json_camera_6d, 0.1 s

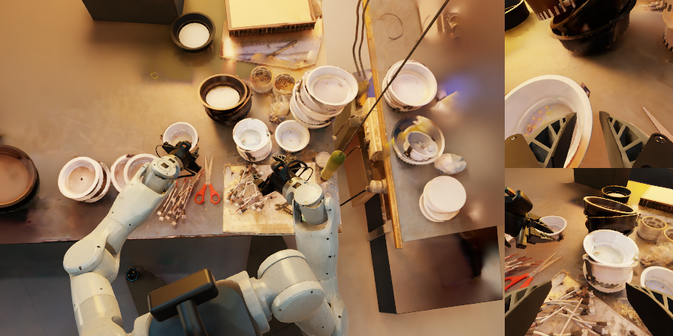R 41 -2 1273, -50 -41 76, 78 -60 19, 80. L -210 -71 1435, 31 -40 86, 80 59 -1, 25. Camera 1377, 0 -31 -95
{"right": {"position": [0.041, -0.002, 1.273], "rotation": [-0.380, -0.687, -0.619, 0.779, -0.598, 0.186], "gripper": 0.080}, "left": {"position": [-0.210, -0.071, 1.435], "rotation": [0.509, -0.696, -0.506, 0.804, 0.594, -0.008], "gripper": 0.025}}

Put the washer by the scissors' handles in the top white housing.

{"right": {"position": [0.041, -0.002, 1.273], "rotation": [-0.380, -0.687, -0.619, 0.779, -0.598, 0.186], "gripper": 0.080}, "left": {"position": [-0.212, -0.075, 1.419], "rotation": [0.506, -0.696, -0.510, 0.807, 0.591, -0.007], "gripper": 0.026}}
